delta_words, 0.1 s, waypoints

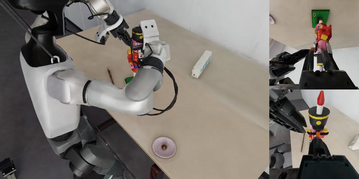R 29 399 642, -26 49 83, 95 0 30, 0. L -17 387 663, 50 86 13, -26 1 96, 19. Camera 624, 0 69 73, 100 0 0

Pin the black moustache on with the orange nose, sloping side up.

R away 9 tipnear 2 cw 1 tipright 1 L right 0 tipaway 0 open 1
